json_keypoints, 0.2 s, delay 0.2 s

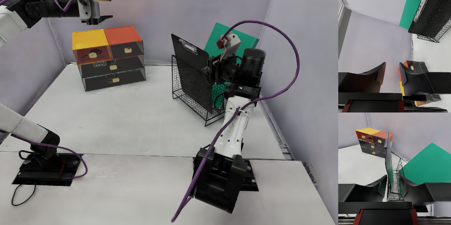R 230 -252 277, 84 55 1, 53 -82 20, 42. L 293 89 452, 47 -87 -13, -31 -3 -95, 42. Camera -437 -137 637, 76 3 -65, 4 -100 0
{"right": {"points": [129.5, -317.0, 276.3, 213.5, -226.0, 270.9, 246.7, -277.1, 283.2]}, "left": {"points": [237.3, 193.6, 467.6, 283.8, 87.9, 423.0, 303.1, 89.6, 481.4]}}

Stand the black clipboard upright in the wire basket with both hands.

{"right": {"points": [82.3, -316.8, 289.0, 181.2, -242.2, 283.4, 204.8, -298.6, 295.6]}, "left": {"points": [237.3, 193.6, 467.5, 283.8, 87.8, 422.9, 303.1, 89.6, 481.4]}}
